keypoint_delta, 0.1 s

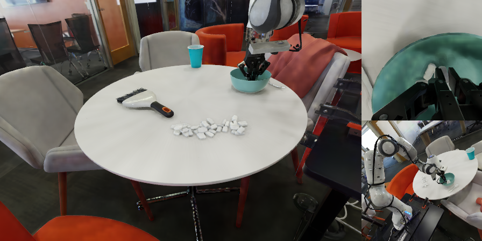R 283 331 771, 1 100 0, -100 1 -8, 13. Camera 371, -4 55 83, 100 7 0

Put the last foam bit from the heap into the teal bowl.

R497503501486501499511500501
